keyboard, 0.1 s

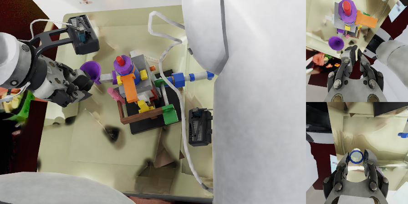R 9 728 175, -35 94 0, 4 2 100, 41. L -264 551 230, 33 94 4, 45 -12 -88, 0. Camera 847, -21 92 34, 97 23 0

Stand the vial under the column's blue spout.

R> d2 f4 w4 i1 x41 L> d4 r4 w4 j1
